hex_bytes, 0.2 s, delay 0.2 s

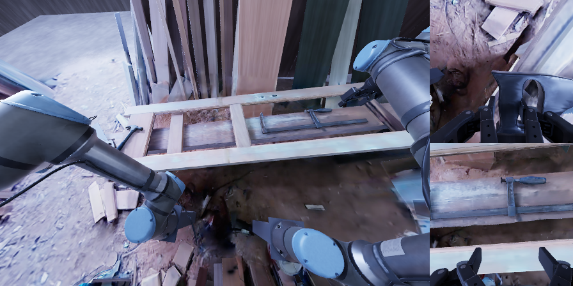R 618 498 456, 0 100 8, 100 0 2, 87. L -758 722 359, 1 100 0, -62 0 79, 39. Camera 758, -6 88 48, 100 7 0

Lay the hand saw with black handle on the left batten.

8008008008008008000007FB8066DA800800800FEE
